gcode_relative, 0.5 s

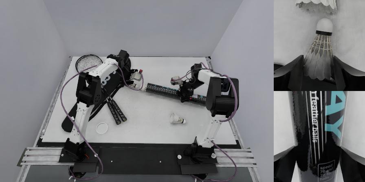R 366 -296 29, 11 42 -90, 97 -25 0, 68. L 471 57 50, 4 -51 -86, -93 29 -21, 52. Camera -163 -7 854, 57 1 -82, 1 -100 -1

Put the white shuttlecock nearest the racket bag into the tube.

T1 G91 G1 X0.0 Y0.0 Z0.0 A0.0 B0.0 C0.0 S39.9
T2 G91 G1 X-5.0 Y-36.8 Z0.7 A0.1 B0.3 C3.3 S40.3
